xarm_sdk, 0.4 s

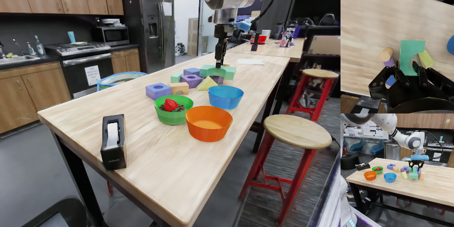R 575 -267 85, 0 -3 -100, -38 92 -2, 54. Camera 153 425 266, 65 -58 -49, -68 -74 -1
arm.set_servo_cartesian([574.8, -266.5, 84.6, -178.6, -0.5, -157.4])
arm.set_gripper_position(515)

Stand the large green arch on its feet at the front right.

arm.set_servo_cartesian([574.4, -266.5, 67.2, -177.6, 0.5, -157.6])
